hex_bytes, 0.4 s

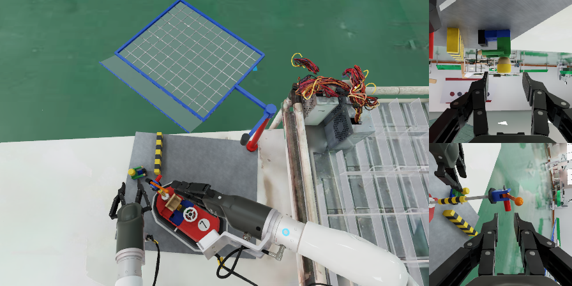R -67 637 116, -84 39 39, -24 -90 38, 20. L -236 841 164, -20 46 87, -97 2 -23, 44. Camera 918, 4 94 34, 100 -4 0

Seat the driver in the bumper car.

800800800800800800CB37DA80E8FD7F97EC7F7A18
